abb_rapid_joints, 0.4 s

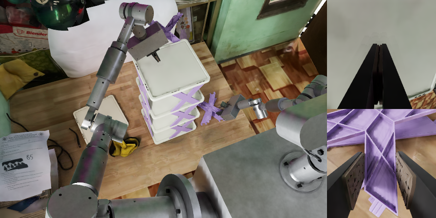R joints 133 -102 -92 13 113 22 -121, 541 -311 56, 39 30 -87, 61 -79 1, 31. L joints 19 108 -81 -51 -38 92 -48, 660 36 570, 1 -34 -94, 3 -94 34, 0. Torso joints 138. Base. Camera 7 262 1408, 44 -17 -88, -36 -93 0
T_ROB_R: MoveAbsJ [133.1,-101.8,-91.7,13.5,113.4,22.3,-121.0], vmax, fine, tool0;
T_ROB_R: g_MoveTo 30.8;
T_ROB_L: MoveAbsJ [19.2,108.0,-80.6,-50.8,-38.4,92.4,-47.6], vmax, fine, tool0;
T_ROB_L: g_MoveTo 0.0;
Set_torso [137.9];
Set_base [0.0,0.0,0.0];

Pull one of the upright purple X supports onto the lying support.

T_ROB_R: g_MoveTo 0.0;
T_ROB_L: MoveAbsJ [18.5,108.0,-80.5,-50.7,-38.7,93.2,-47.9], vmax, fine, tool0;
Set_torso [132.5];
